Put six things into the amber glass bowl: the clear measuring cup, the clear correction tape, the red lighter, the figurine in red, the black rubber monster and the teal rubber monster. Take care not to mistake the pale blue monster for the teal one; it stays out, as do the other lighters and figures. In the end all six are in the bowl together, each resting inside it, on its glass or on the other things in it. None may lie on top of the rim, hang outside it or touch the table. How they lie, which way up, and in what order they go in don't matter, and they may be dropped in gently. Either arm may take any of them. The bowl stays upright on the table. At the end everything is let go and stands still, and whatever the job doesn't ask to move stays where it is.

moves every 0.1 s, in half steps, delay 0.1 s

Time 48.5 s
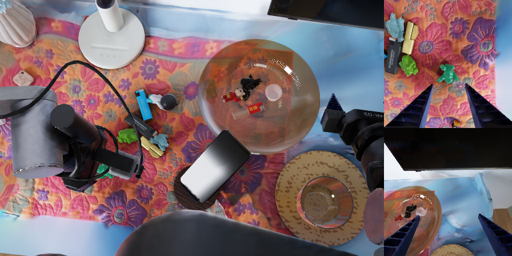C575 R576665308509559580599502488104e558659204 L452706283514599496472500404057e388611268

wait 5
L504522499
L506544501500502502500
L506550497
L502546500
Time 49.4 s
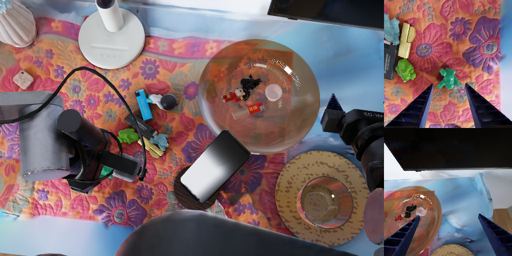C575 R576665308509559580599502488104e558659204 L453711283513599496470501405057e389614268

L500536500
L500530500
L500516500500500500460
L500506498500500500460
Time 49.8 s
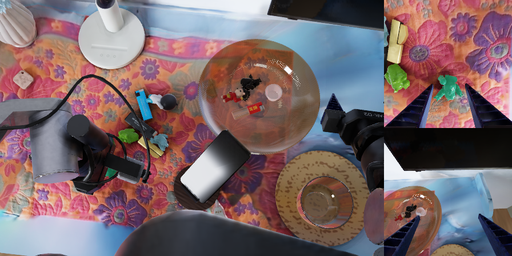C575 R576665308509559580599502488104e558659204 L453718282513599496470500405045e391619268

L500500500500498500460
L500500500500498500475
L500500500500500500481
L500500500500500500481
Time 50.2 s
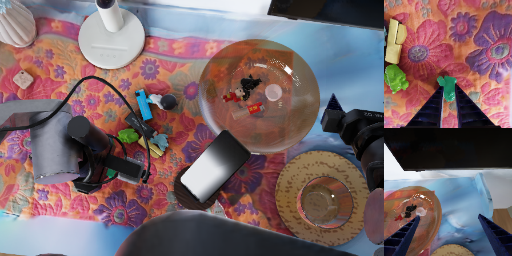C575 R576665308509559580599502488104e558659204 L453719282513599496470500404020e390618268

L500500500500500500481
L500478500
L498456500
L501434506
L501422506
L503450506
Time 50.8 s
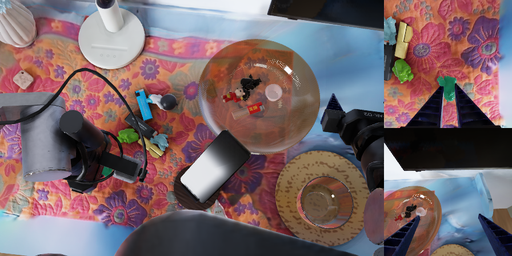C575 R576665308509559580599502488104e558659204 L452707282513599496471500404020e389613268

L502484504
hold
hold
L521494520500496498490
L541488539500492498490
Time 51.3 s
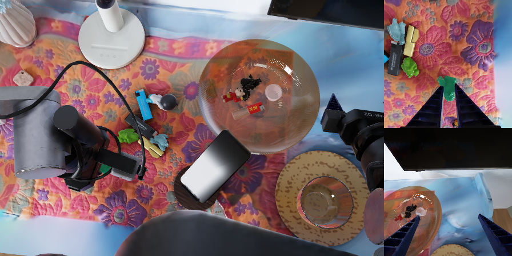C575 R576665308509559580599502488104e558659204 L454705283514599495471500404020e389611270

L553486554499490496490
L553486554499490496490
L553486554502488498490
L553486552501488496490
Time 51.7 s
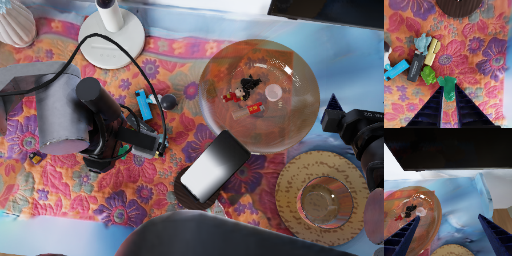C575 R576665308509559580599502488104e558659204 L463702291516599496477500403020e395615275

L555486547499488496490
L555486547499488496490
L560484545501488496490
L558484541501488496490
